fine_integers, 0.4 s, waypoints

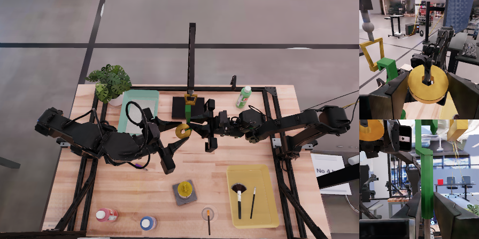R 4 -10 369, 1 95 30, 100 -1 -2, 13. L -70 16 464, 42 -89 -19, -90 -43 -1, 44. Camera -296 12 1025, 43 2 -90, 1 -100 -1
363,-963,36906,-9979,-9583,-13316,1280,-6978,1557,46449,16943,-10869,14101,4387

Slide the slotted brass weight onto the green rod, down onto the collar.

735,-1221,37878,-9607,-9384,-13781,0,-6994,1560,46449,16937,-10864,14098,3070
